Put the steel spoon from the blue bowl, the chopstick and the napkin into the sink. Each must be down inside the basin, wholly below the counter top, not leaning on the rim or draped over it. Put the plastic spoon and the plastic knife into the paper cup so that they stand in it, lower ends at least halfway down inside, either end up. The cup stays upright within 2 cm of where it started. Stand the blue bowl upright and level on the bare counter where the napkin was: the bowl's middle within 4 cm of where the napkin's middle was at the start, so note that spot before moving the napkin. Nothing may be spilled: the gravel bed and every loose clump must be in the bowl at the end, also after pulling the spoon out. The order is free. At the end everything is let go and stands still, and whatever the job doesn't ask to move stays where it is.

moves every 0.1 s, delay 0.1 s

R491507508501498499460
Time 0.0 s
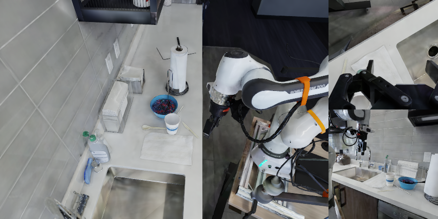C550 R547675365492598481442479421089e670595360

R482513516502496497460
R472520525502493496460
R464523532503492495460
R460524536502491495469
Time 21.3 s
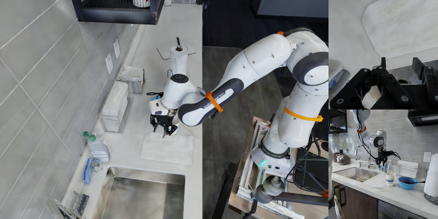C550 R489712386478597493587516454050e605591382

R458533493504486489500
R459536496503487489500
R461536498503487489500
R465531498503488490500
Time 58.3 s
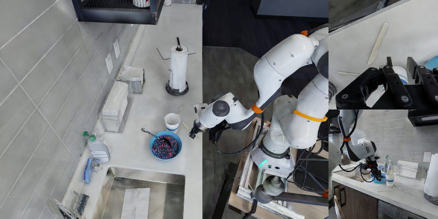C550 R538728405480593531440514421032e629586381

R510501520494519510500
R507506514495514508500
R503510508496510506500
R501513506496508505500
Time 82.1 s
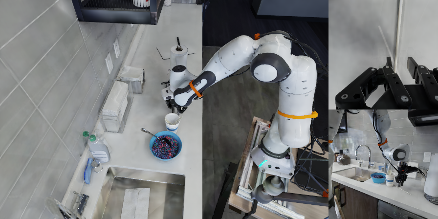C550 R517741445500600500586500449033e592601396

R497511502
R497509502
R497509502
R497509502
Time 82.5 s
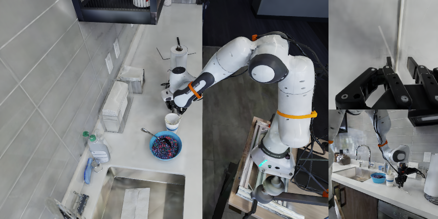C550 R516744445500600500586500449033e591602397

R497509502
R498509502
R498508502
R497508502
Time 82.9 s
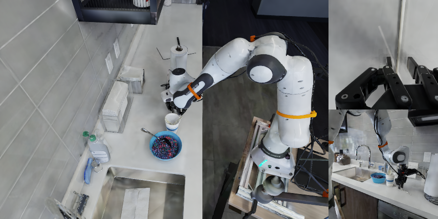C550 R517746446500600500586500449033e590603397

R497508502
R497508502
R497508502
R500500500
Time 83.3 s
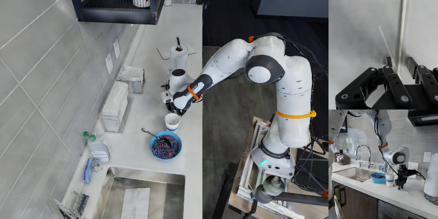C550 R516747446500600500586500449033e589603398

hold
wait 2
R500500500500500500467
R500500500500500500467
R500500500500500500469
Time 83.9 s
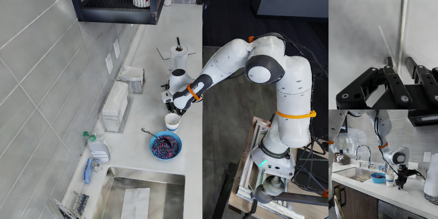C550 R516747446499600500586500449021e589603398

R501501500500500500479
R501501500500500500489
hold
hold
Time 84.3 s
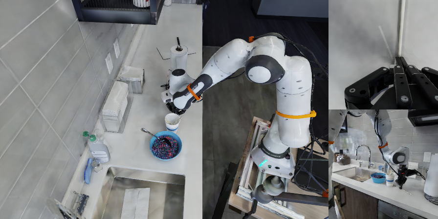C550 R516747446499600500586500449004e589603398

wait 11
R497492504
R493483508
R484466511
R476451512
R468439497499503499497
R464433483500505498497
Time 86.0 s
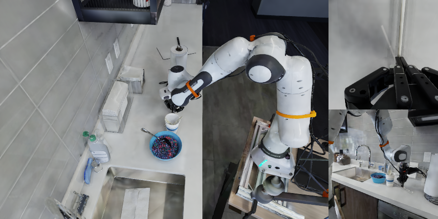C550 R512741448497600500586502449004e590602397

R461433467500507497497
R459436456500508497497
R459439451501508496497
R461442452501509496497
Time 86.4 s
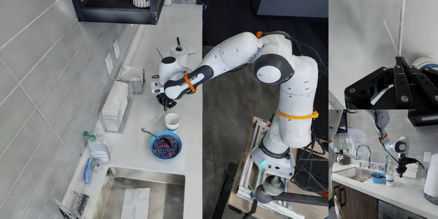C550 R499724440496600498583502445004e592599393

R468450457502509496497
R473457462502508496497
R478463467502508496497
R486472477502507496497
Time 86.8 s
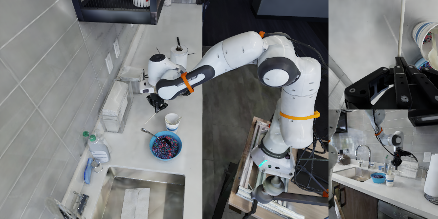C550 R486711424496600498580502439004e592598388

R487475475502507496497
R487476472502507496497
R484476466502507496497
R487479471503506496497
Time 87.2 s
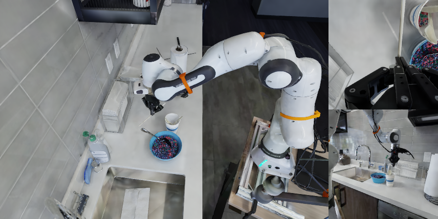C550 R481706415497600497577501436004e592598386

R487482469503506496497
R487485467503506496497
R485486463503507496497
R488488470503506497497
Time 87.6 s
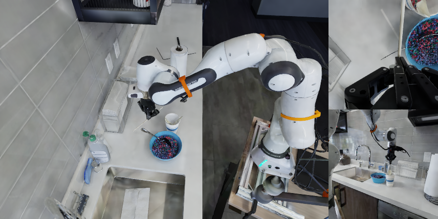C550 R477702404497600497574500433004e591599383

R488491468503506497497
R489494466503507496497
R488495462504507496497
R490495469504506496497
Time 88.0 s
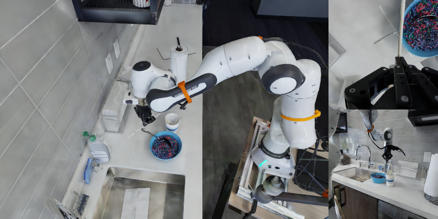C550 R473701393497600497571500430004e589599381

R491498467504506497497
R492500466504507497497
R492502461504507497497
R493501469504506497497
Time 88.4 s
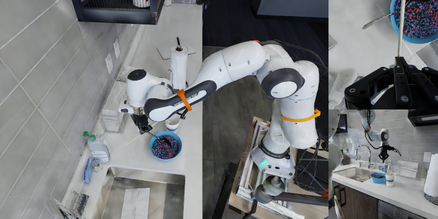C550 R471703382497600497569499427004e587601378

R494504467504506497497
R494507467504507498497
R495511463504508498497
R495508471504507499497
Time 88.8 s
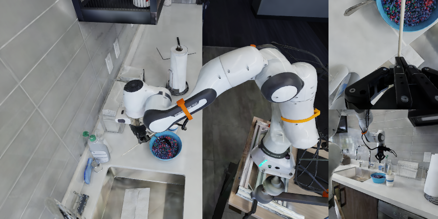C550 R471706370499600497565498424003e585602375

R495512470504506500497
R495515470504506500497
R496518466504507500497
R497515472504506500497
